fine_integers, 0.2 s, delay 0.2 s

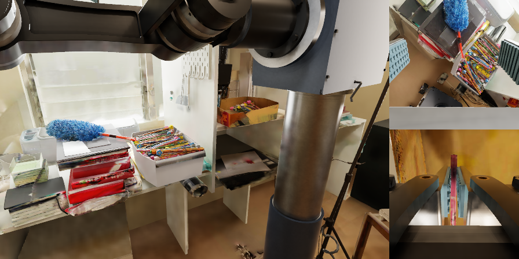R 522 -103 266, 8 3 -100, -20 -98 -5, 6. L 297 493 616, 55 -2 -84, 50 -79 34, 84. Camera -302 599 517, 78 -54 -33, -57 -82 0
52214,-10307,26560,-30854,3080,-1256,588,29652,49334,61647,26859,9002,7923,8403

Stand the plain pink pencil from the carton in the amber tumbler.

52246,-10425,26921,-30953,2822,-1482,218,29628,49334,61630,26874,9001,7920,8403
